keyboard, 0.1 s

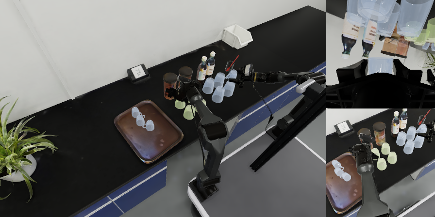R 449 811 916, -87 28 41, -35 24 -91, 52. L 77 792 709, -19 85 50, -94 -31 17, 61. Camera 1002, 0 78 62, 100 0 0

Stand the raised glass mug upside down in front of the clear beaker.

R> d21 f7 w23 k1 e4 x40 L> a22 f9 w5 i1 q5 l1 x1
